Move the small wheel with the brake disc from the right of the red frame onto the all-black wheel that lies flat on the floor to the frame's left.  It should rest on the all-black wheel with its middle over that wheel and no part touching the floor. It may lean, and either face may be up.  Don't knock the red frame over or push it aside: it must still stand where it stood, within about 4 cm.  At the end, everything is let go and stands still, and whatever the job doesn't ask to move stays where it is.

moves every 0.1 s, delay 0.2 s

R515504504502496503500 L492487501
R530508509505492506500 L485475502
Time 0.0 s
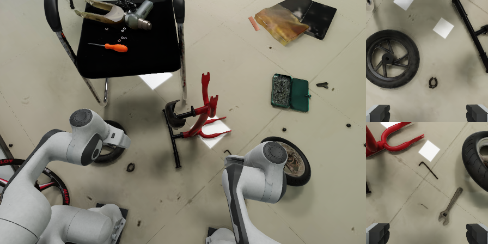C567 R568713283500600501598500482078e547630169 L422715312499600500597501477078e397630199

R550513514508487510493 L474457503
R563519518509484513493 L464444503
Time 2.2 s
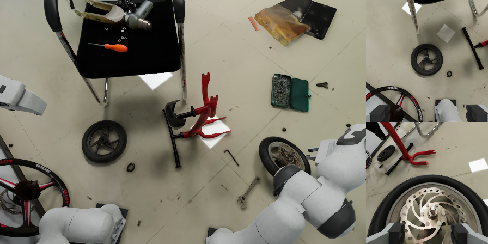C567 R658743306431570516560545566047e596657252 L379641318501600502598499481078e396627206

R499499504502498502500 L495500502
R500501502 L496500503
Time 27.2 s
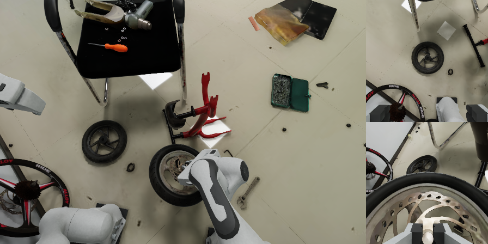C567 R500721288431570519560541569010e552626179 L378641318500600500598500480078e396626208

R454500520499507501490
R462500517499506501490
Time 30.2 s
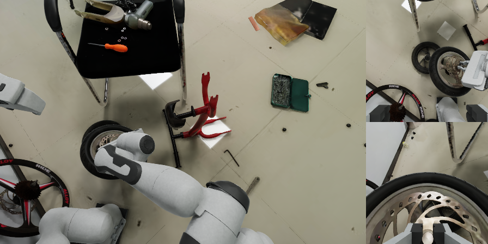C567 R418726318433570525568544559010e520639238 L378641318500600500598500480078e396626208

R458499518503505501490
R456499519503504501490
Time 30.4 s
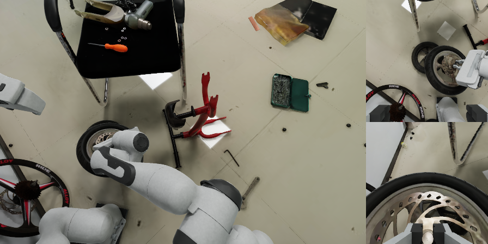C567 R412726321434570526569543558010e516642239 L378641318500600500598500480078e396626208

R451499521503504501490
R459498517503503501490
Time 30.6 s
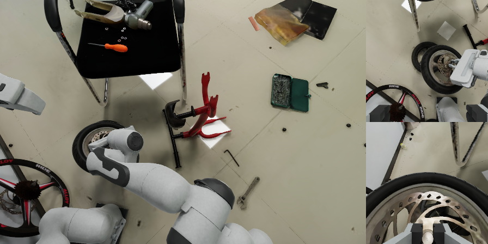C567 R407727323434570528570543557010e512645240 L378641318500600500598500480078e396626208

R457500518503503501490
R455502518503503501490
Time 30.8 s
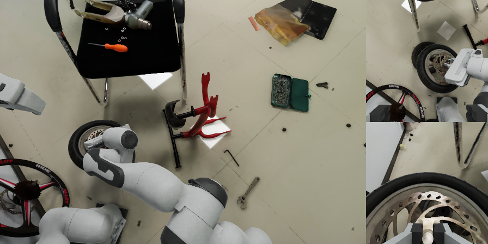C567 R401727325435570528571543556010e508649241 L378641318500600500598500480078e396626208

R454502519503503500490
R455510518503503501490
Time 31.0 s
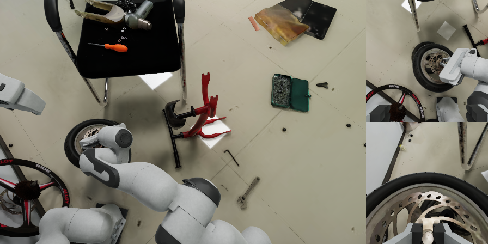C567 R398728326435570528571543556010e505652241 L378641318500600500598500480078e396626208

R460516516503503501490
R469515512504502501490
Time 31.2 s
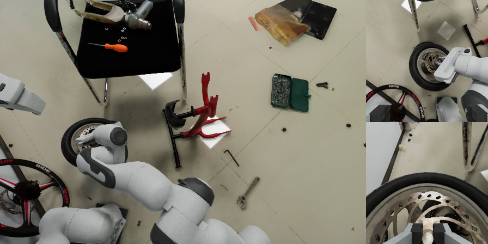C567 R391729329435571529572543555010e500657242 L378641318500600500598500480078e396626208

R477517509504502501490
R484515507504502501490
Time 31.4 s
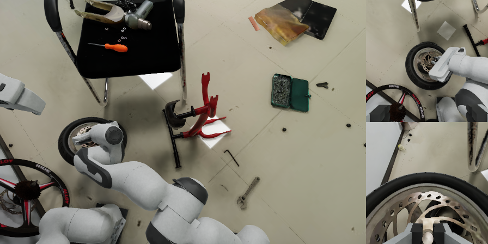C567 R387733331435571529572544554010e497662243 L378641318500600500598500480078e396626208

R487509505504502501490
R490506504504502501490
